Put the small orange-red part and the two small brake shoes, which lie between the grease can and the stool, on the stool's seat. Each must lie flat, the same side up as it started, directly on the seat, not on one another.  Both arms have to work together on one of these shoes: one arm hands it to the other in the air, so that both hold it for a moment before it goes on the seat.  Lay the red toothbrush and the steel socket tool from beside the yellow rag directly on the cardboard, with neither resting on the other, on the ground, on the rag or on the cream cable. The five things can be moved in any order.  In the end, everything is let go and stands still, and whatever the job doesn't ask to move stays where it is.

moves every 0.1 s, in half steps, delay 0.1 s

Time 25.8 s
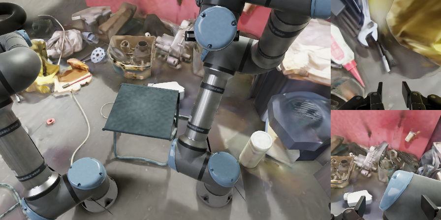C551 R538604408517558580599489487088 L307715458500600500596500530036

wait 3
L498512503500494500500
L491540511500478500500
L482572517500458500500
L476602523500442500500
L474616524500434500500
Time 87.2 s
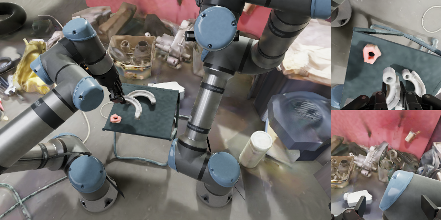C551 R538604408517558580599489487088 L467664394527596507483497599024

L564496481498478480490
L542496486499486487490
L524496491500492493490
L512498496500496496490
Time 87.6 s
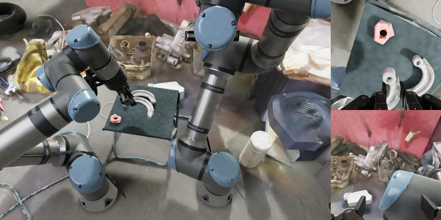C551 R538604408517558580599489487088 L475664391534593510473500596024

L506498499
hold
hold
hold
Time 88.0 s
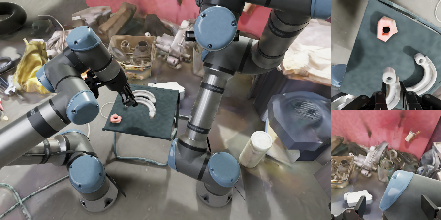C551 R538604408517558580599489487088 L476664391536593510472500596024

R494506494500498500500
R476524478497494501500
R450552452494486501500
R417584425489476503500
R387616401487468506500
R362642385486460508500
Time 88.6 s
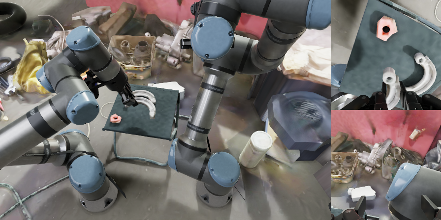C551 R533609403512560579599490492088 L476664391536593511472500596024

R344664377486456508500
R376630404489466507500
R372638406490464508500
R371640412494464510500
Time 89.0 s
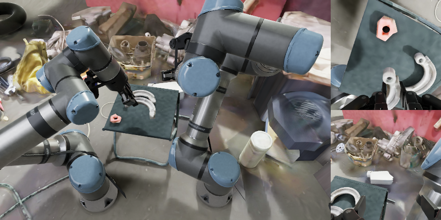C551 R517627389498564577599492509088 L476664391536593511472500596024

R369648416495462511500
R373644423497464512500
R391626437498468511500
R418596454499476509500
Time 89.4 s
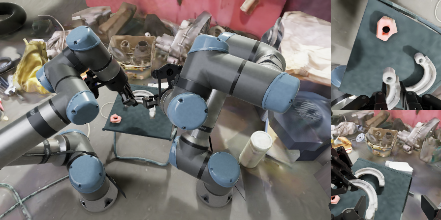C551 R501643379483566574597497524088 L476664391536593511472500596024

R447564472499484506500
R469538485500492504500
R485520493
R492510497
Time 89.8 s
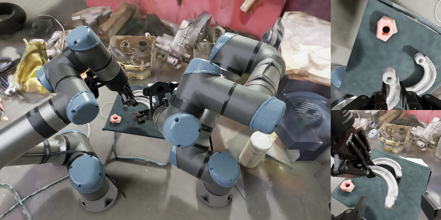C551 R493653375476565572595500532088 L476664391536593511472500596024

R497504498
hold
hold
hold
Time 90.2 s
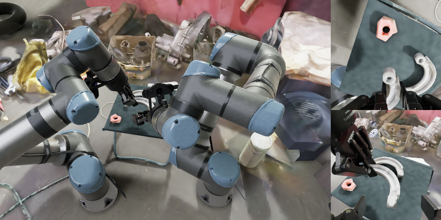C551 R493653374475565572595501532088 L476664391536593511472500596024

R499508509500500500477
R497514517500500500477
R495520523500500500477
R497520524
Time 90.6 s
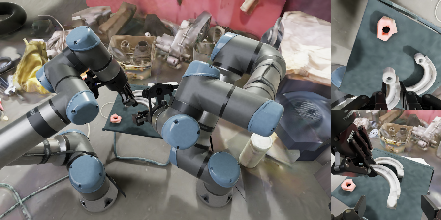C551 R493654375475565572595501532083 L476664391536593511472500596024

R497520524500500500468
R497518524500500500482
R498518522500500500482
R496518521500500500482
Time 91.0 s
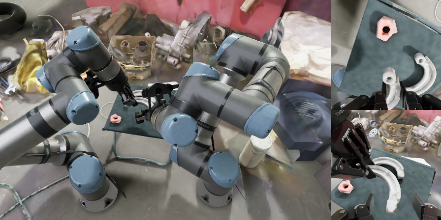C551 R492657378475565572595501532060 L476664391536593511472500596024

R498516518500500500491
R497514517
R498512515
R498512515
